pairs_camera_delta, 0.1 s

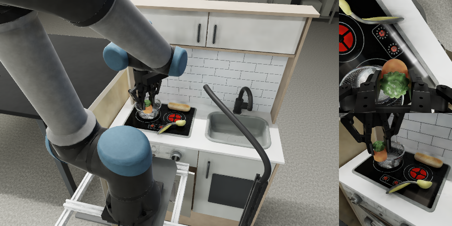R -85 -37 897, 1 79 62, -76 41 -51, 31. Camera 632, 0 -79 -62

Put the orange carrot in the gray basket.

position x=-2 y=-19 z=+26 rotation rx=-0.1 ry=+18.9 rz=+15.3 grip=-31
